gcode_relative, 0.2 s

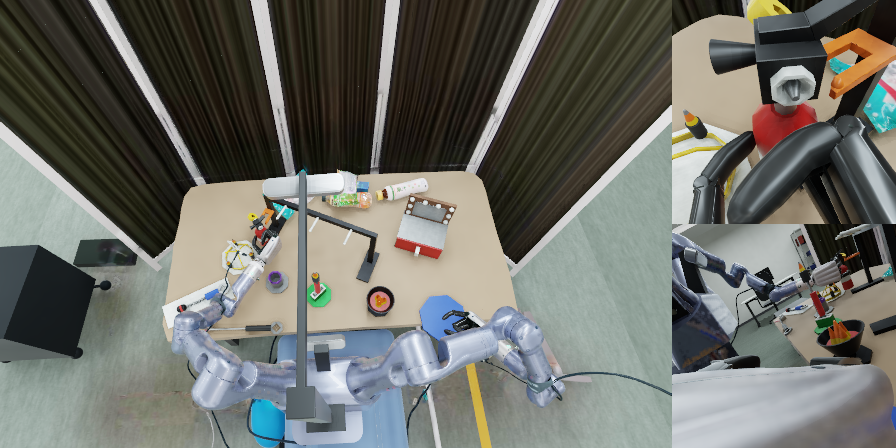R 145 -387 162, 21 98 -2, 86 -19 -47, 45, tips -12 89 134, -25 121 152, -27 73 96, -43 81 86, -57 79 69. L 539 216 101, 75 37 -54, 44 -90 0, 44, tips 22 83 128, 44 117 146, 37 72 85, 53 78 76, 67 77 62. Camera -114 -38 1331, 48 -2 -88, -6 -100 -1

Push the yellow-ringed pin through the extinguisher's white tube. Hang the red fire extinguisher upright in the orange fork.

T1 G91 G1 X-10.0 Y-10.3 Z-1.2 A3.0 B6.1 C-4.4 S52.1
T2 G91 G1 X0.1 Y0.0 Z-0.3 A0.0 B0.0 C0.0 S0.0
